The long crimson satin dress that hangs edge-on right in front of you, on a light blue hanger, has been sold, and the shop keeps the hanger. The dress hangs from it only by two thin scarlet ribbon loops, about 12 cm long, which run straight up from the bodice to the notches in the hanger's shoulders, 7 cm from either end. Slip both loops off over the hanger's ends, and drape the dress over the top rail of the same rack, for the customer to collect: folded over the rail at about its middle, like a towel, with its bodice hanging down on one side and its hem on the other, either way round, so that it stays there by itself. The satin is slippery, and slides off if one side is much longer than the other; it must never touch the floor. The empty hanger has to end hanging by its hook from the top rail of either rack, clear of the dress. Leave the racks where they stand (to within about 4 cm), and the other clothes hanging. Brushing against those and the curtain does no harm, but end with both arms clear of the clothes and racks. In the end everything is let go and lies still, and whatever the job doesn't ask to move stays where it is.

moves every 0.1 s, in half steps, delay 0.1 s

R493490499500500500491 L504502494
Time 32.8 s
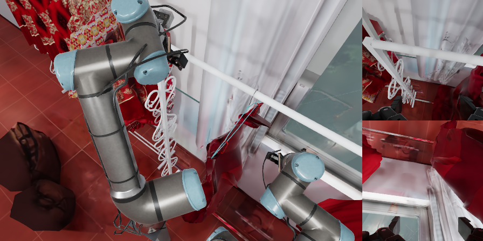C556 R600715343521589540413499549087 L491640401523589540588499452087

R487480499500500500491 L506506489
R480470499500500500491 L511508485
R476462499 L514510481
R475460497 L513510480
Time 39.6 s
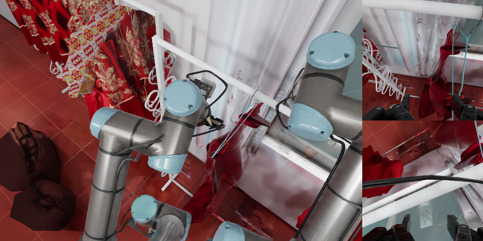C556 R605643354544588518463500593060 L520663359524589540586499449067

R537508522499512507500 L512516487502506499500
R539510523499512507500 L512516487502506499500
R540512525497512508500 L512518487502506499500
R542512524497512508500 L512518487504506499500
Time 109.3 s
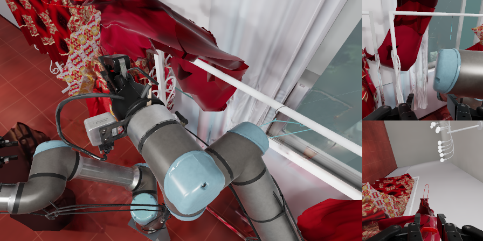C556 R461584341444511582511403520030 L352693346587538533535500406054

R494502496
R494502496
R496502495504500499490
R496502495
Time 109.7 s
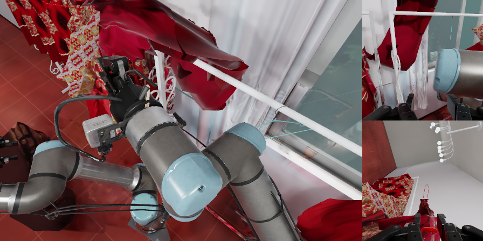C556 R460585341444510582511402519030 L352693346587538533535500406054

R494504496
R494504496
R494504496
R494504496502498499490
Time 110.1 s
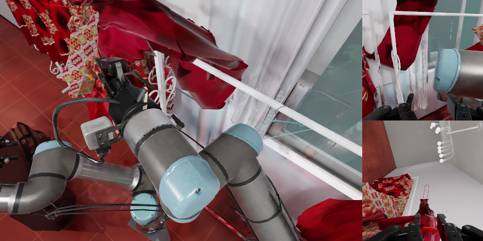C556 R460585341444510583510402518030 L352693346587538533535500406054

R495504498
R495504498
R494504496504498500490
R494504496
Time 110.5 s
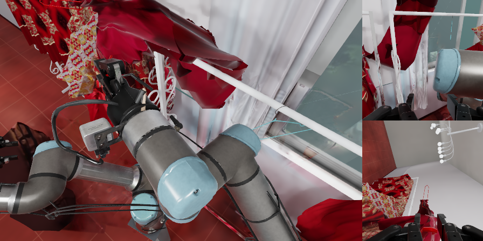C556 R459586340444509582510402518030 L352693346587538533535500406054

R494502496
R496502495
R496502495
R496502495
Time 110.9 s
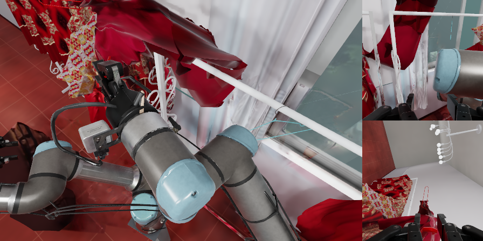C556 R458587340444508582510402517030 L352693346587538533535500406054

R496502495
R496502495502500499490
R494504496
R494504496
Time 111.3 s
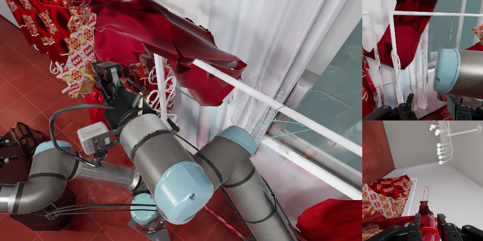C556 R457587340444508582510402516030 L352693346587538533535500406054

R494504496504498499490
R493506499
R493506499
R494504496
